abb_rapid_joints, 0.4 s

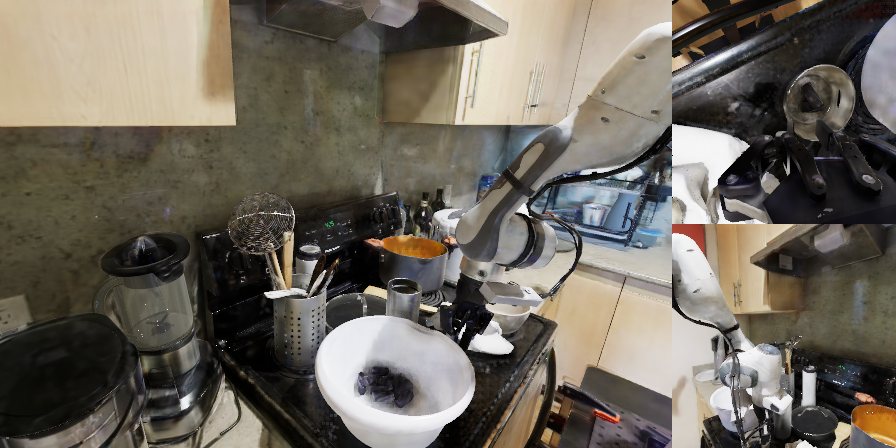R joints 26 6 -27 -153 41 155 -12, 417 2 59, 4 20 -98, 44 87 20, 28. Camera 192 677 548, 64 -71 -31, -74 -68 3
MoveAbsJ [26.1,5.6,-27.0,-152.6,40.5,155.4,-12.3], vmax, fine, tool0;
g_MoveTo 28.2;

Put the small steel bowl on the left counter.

MoveAbsJ [24.1,4.1,-28.1,-151.0,31.2,149.6,-27.5], vmax, fine, tool0;
g_MoveTo 27.5;
